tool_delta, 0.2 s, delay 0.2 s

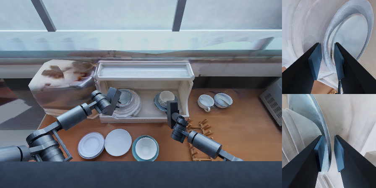R 185 777 467, -5 75 66, 6 66 -75, 17. L -147 731 485, 20 89 42, 37 -46 81, 22. Base. Camera 827, 1 79 62, 100 -1 0

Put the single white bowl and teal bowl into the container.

R499500470500500501498 L484485438500497506498 B500500500
